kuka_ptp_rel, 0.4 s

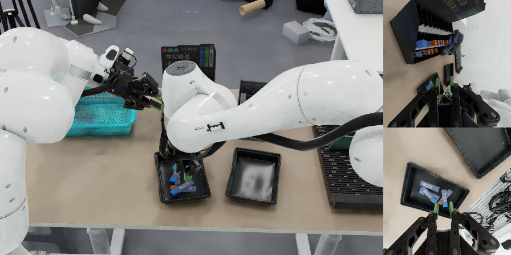R joints 47 20 7 -103 -3 123 107, 390 97 72, 0 -1 -100, -78 -63 0, 29. L joints -38 11 35 -117 -71 109 37, 572 170 168, 4 -85 -53, -6 -53 85, 27. Camera -405 53 968, 74 2 -68, 3 -100 0

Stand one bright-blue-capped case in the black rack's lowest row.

R: PTP_REL {A1 0.04, A2 0.96, A3 -0.08, A4 -1.23, A5 -0.15, A6 2.13, A7 0.08}
R: GRIP(29.5)
L: PTP_REL {A1 0.01, A2 0.05, A3 0.03, A4 0.03, A5 0.00, A6 -0.05, A7 0.00}
L: GRIP(27.0)
